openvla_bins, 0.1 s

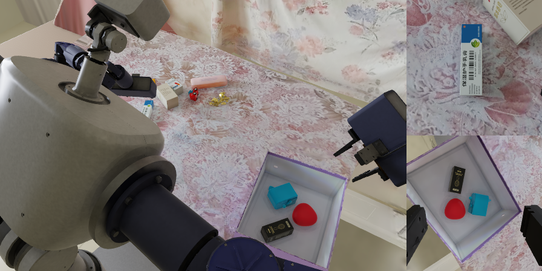R 295 58 672, -44 50 75, -49 -83 27, 53. L -226 -144 1181, 6 13 99, 100 7 -7, 82. Camera 946, -1 -65 -76

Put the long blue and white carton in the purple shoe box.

128 128 128 128 128 128 167 129 133 138 128 128 128 255
